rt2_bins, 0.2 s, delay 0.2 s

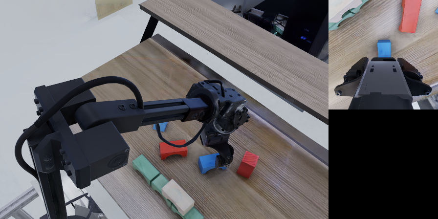R 317 -51 77, 1 0 -100, 56 83 0, 55. Camera 38 -180 589, 43 43 -79, 71 -70 0

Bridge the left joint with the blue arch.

0 129 128 126 128 126 128 0
